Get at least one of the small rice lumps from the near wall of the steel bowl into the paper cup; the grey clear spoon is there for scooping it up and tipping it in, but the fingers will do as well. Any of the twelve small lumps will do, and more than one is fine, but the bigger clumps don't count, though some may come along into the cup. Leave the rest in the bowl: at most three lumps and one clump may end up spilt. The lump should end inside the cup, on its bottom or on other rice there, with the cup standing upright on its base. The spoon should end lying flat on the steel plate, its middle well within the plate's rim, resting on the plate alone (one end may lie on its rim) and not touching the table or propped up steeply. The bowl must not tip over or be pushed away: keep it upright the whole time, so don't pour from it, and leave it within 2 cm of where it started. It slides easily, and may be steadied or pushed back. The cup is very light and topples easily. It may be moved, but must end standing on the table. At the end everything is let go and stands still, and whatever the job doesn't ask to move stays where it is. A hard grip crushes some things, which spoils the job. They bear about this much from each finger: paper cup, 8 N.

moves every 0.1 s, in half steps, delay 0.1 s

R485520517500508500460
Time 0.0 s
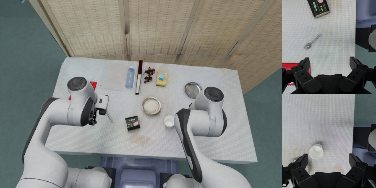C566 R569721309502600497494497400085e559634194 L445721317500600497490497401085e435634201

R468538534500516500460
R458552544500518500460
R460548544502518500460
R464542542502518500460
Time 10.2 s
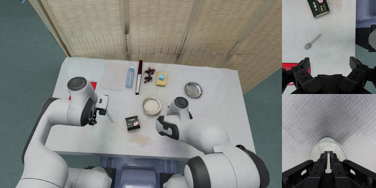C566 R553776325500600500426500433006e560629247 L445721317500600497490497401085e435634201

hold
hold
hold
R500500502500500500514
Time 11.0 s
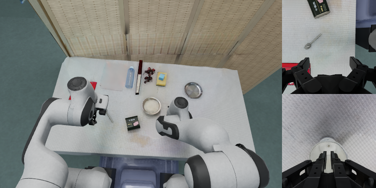C566 R553777325500600500426500433011e560629247 L445721317500600497490497401085e435634201

R500462500
R500432498
R498416496
R496410494
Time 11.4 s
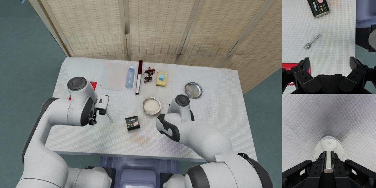C566 R553768326501600500426501433011e560628239 L445721317500600497490497401085e435634201

R496410494
R498448496
R498484498
R498510498
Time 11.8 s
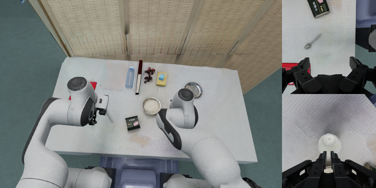C566 R553753325501600500426501433011e558627225 L445721317500600497490497401085e435634201

R498504500
R498496498
hold
hold
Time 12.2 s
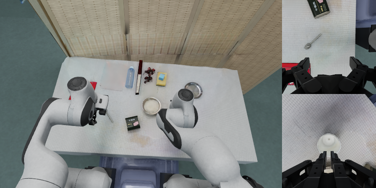C566 R553754325501600500426500433011e558627226 L445721317500600497490497401085e435634201

hold
hold
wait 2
R472504505500500500513 L470498502
R442508509500502500513 L442498503
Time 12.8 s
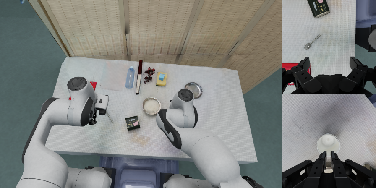C566 R552754325500600500426500433012e558627227 L444721317500600497490497401085e435634201

R421512514500502500510 L420496502
R427514514 L426496502
R435512513500504500500 L432496504
R431512514 L430498504
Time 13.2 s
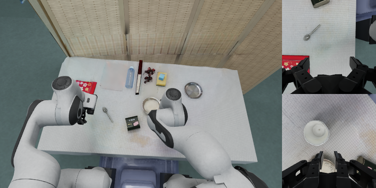C566 R538756327500600500425500434024e557627231 L430720318500600498490498400085e435634202

R427512514 L426498504
R431512514500502498500 L428498504
R433512513500504498500 L428496506
R431512514 L428498506
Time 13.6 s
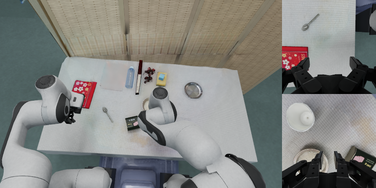C566 R523758329500600500424500435024e555628238 L415720318500600497490497401085e435633204

R429512514 L428498506
R431512514500504500500 L428498504
R431512516 L428498504
R431512514 L428498504
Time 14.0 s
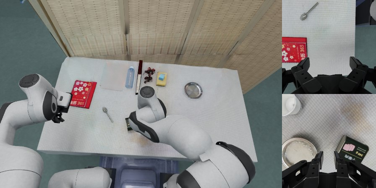C566 R508760331500600500423500437024e553629246 L400719319500600497490497401085e434632208

R429512514500502500500 L428498506
R431512514 L458498504
R431514514500504498500 L486500503
R431514514 L504500500
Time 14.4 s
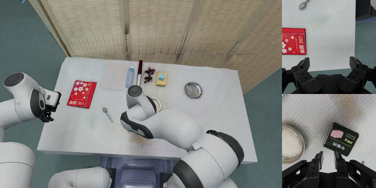C566 R494762333500600500422500438024e550632255 L389719320500600497490497401085e433630212

R431516514
R431518514500502500500
R435522513
R433524515500504498500
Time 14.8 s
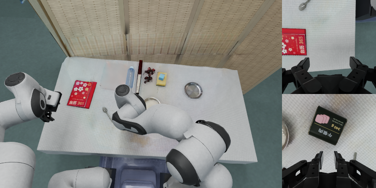C566 R479766335500600500421499439024e546637264 L390719320500600497490497401085e433630212

R435524515
R433526515
R435528513502502500500
R435528513
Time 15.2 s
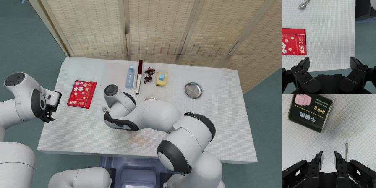C566 R465771337500600500420500440024e540644272 L389719320500600497490497401085e433630212

R441524513500504498500
R463516512e462524508
R471512512e464518500
R470510506
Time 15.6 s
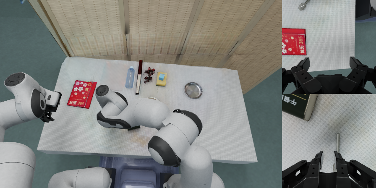C566 R455775339501600500419500441024e533650276 L389719320500600497490497401085e433630212

R466514504
R476516509
R482510509
R484506505e476508491
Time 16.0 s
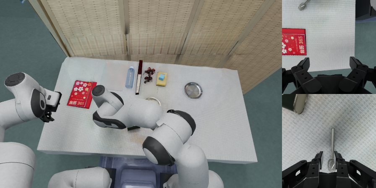C566 R449777340500600499419500441024e528653277 L389719320500600497490497401085e433630212

R486506503e475506487
R484506503500502500500
R484506505
R488510507
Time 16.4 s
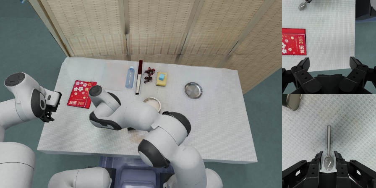C566 R446778340501600500419500442024e524654275 L389719320500600497490497401085e433630212

R492506502
R496502500e490502495
Re494498492
hold
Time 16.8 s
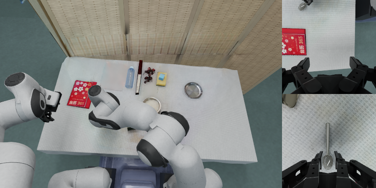C566 R445779341501600500418500442024e523656276 L389719320500600497490497401085e433630212

hold
hold
hold
hold
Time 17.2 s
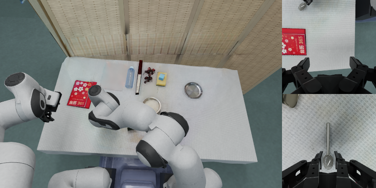C566 R445779341501600500418500442024e523656275 L389719320500600497490497401085e433630212

hold
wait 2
R502516502
R502530502
R502536504
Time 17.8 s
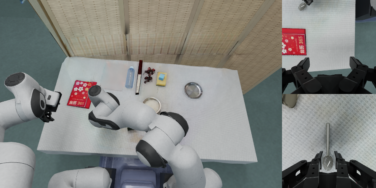C566 R445780341501600499418500442024e522656276 L389719320500600497490497401085e433630212

R500526504
R500510502e483502489
R498508500e481500485
R496512498
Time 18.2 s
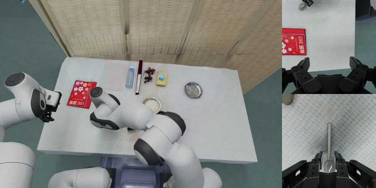C566 R446785341501600499418501442024e521659277 L389719320500600497490497401085e433630212

R500514500
R502516504
R500514502
R496508498
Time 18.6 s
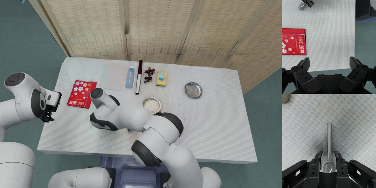C566 R446788341501600499418500442024e519660276 L389719320500600497490497401085e433630212

Re489500489
Re489498489
hold
hold
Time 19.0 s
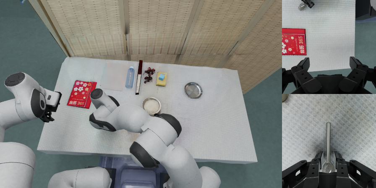C566 R445789341501600500418501442024e517660275 L389719320500600497490497401085e433630212

R502498502
hold
hold
hold
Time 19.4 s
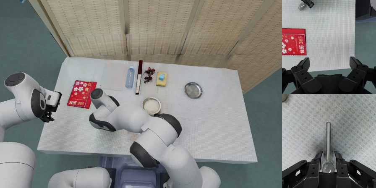C566 R445789341501600500418500442024e517660275 L389719320500600497490497401085e433630212

hold
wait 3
R502500500500502500476
R502500502500502500476
R500500500500500500480
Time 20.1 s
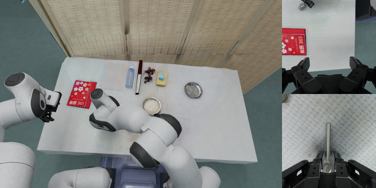C566 R446789341501600500418500443015e517660275 L389719320500600497490497401085e433630212

R498502500500500500490
R506468502500500500493
R514434505500502500493e517462473
R543418512500504500493e530446468
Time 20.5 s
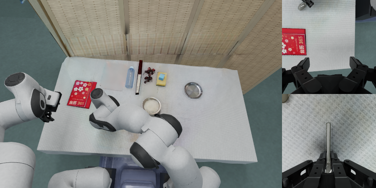C566 R446786342500600500418500443008e518658274 L389719320500600497490497401085e433630212

R563432513498506498493
R573462516498506498493
R565470519498506500493
R559466515498506500493
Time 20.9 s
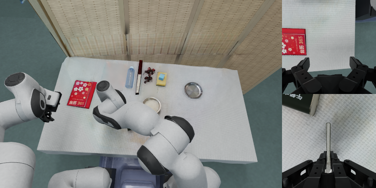C566 R458773345501600500415501447008e525649269 L389719320500600497490497401085e433630212

R538478506
R542484508498504498493
R551488511498506500493
R571480518498506500493
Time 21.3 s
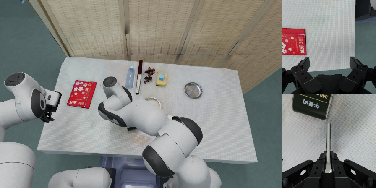C566 R467768348502600499414501450008e530645268 L389719320500600497490497401085e433630212

R545484514
R538494508498502498493
R547502510498506498493
R573498522500508500493
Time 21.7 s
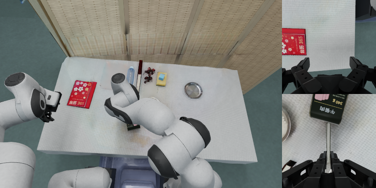C566 R478766351502600498412501453008e534643267 L389719320500600497490497401085e433630212

R551496515
R540498508498502500493
R547502510498504498493
R573500522498506500493
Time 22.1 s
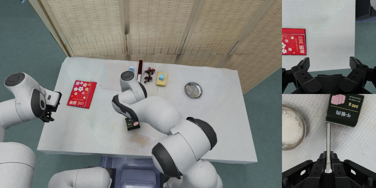C566 R489765354502600497410501456008e538641267 L389719320500600497490497401085e433630212

R551498515
R541500510500504500493
R547502512500506498493
R573502520498506498493
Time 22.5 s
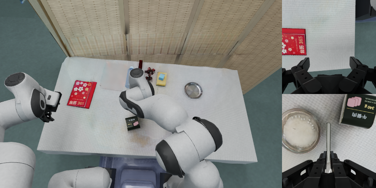C566 R500765357502600497409500459008e541640267 L389719320500600497490497401085e433630212

R553498517
R543498512498502500493
R547498512498504500493
R573498520498506500493
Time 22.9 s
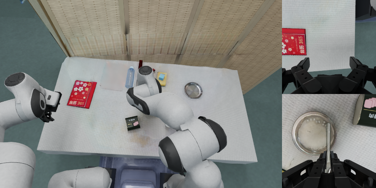C566 R512766361502600496407501462008e544640268 L389719320500600497490497401085e433630212

R551498513
R541500510500504500493
R547500512498506500493
R573500520498506500493
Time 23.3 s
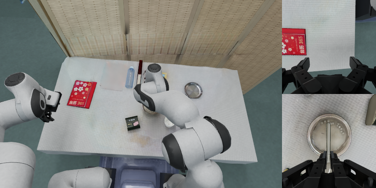C566 R523765364502600495406501466008e547640269 L389719320500600497490497401085e433630212

R551500515
R537502514498504500493
R545502516498506498493
R573500522498506498493
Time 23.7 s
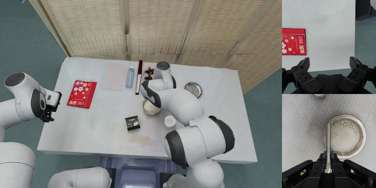C566 R535765367502600494405500469008e549640271 L389719320500600497490497401085e433630212

R551500515
R539504514498504500493
R547508516
R573510522498506500493
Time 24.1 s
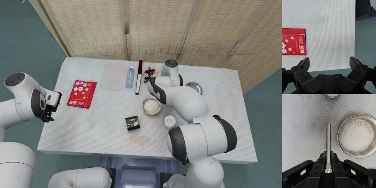C566 R546766370503600494404501472008e552641273 L389719320500600497490497401085e433630212

R551506515
R537508514498504500493
R545514518498506500493
R571518522498506500493
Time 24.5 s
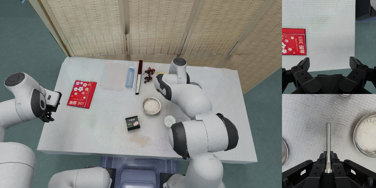C566 R557767374502600493403501476008e554643276 L389719320500600497490497401085e433630212

R551512515
R537510514498504500493
R543512516
R571520522498506500493
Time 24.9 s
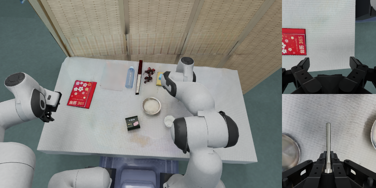C566 R568770377502600492402501479008e557646280 L389719320500600497490497401085e433630212

R551514515
R539510516498504500493
R543512518498504500493
R569520522498506500493
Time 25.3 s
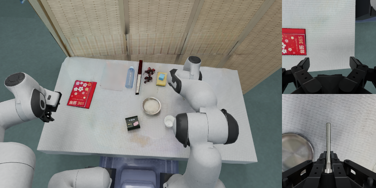C566 R579773380502600492401501483008e560650284 L389719320500600497490497401085e433630212

R551516515
R539510514498504500493
R543510516498506500493
R567518521498506500493
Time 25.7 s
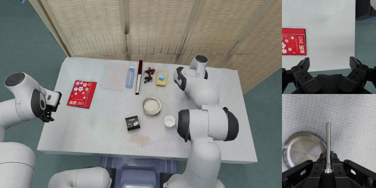C566 R590776384502600491401501487008e563654288 L389719320500600497490497401085e433630212

R549516516
R525516513498502502493
R517520511
R531526510498504500493
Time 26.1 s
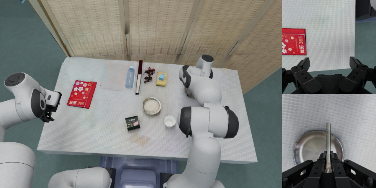C566 R599779386501600490401500489008e566659292 L389719320500600497490497401085e433630212

R530522508
R516512507
R510510505
R510510503
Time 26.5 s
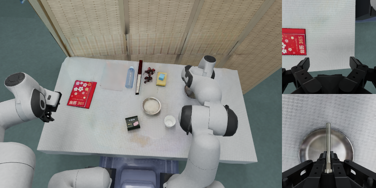C566 R604783388502599490400501491008e568663295 L389719320500600497490497401085e433630212

R504512504
R498512502
R498516500
R502518502
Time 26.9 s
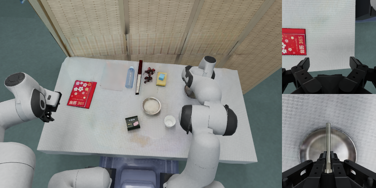C566 R605785388501599489400501491008e569665296 L389719320500600497490497401085e433630212

R500512502
R500504502
hold
hold
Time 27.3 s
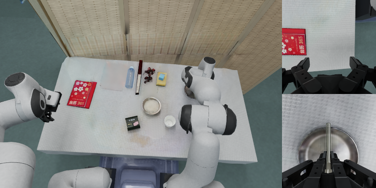C566 R605787388502599490400501491008e569666296 L389719320500600497490497401085e433630212

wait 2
R498500500500502500540
R500500500500502500540
R500488500500500500540
R500478500500500500540
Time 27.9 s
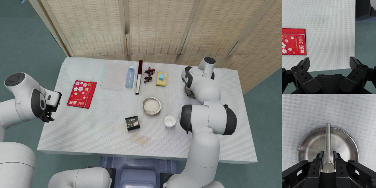C566 R605787388501599490400500491024e569665296 L389719320500600497490497401085e433630212

R500450500498500500531
R502432498498500500522
R502418498500500498513
R500418496
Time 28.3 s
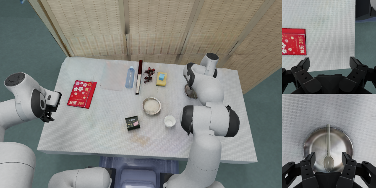C566 R605776389501599490400500491058e569661293 L389719320500600497490497401085e433630212

R498420494
R500420496
R502452496
R502488496
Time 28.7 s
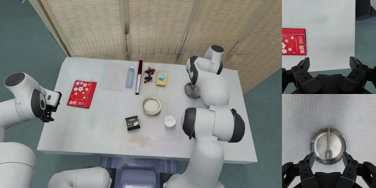C566 R605759389501600490400500491060e568655288 L389719320500600497490497401085e433630212

R502512498
R502506502
R502496502
hold
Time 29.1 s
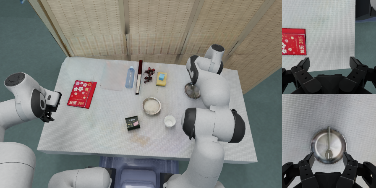C566 R605759388501599490400501491060e568654288 L389719320500600497490497401085e433630212

R500504498
hold
hold
hold
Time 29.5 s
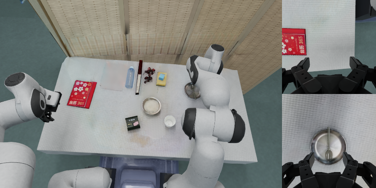C566 R605759388502599490400501491060e568654288 L389719320500600497490497401085e433630212

hold
hold
hold
hold
